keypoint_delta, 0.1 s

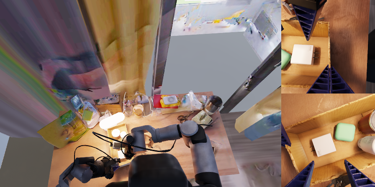R -111 1153 235, -36 93 0, 6 3 100, 64. L -158 1170 145, 62 76 19, 30 0 -95, 3. Camera 1235, -2 87 49, 100 2 0

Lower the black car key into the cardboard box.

R511482499486499518509500505 L500500500499500504502500495
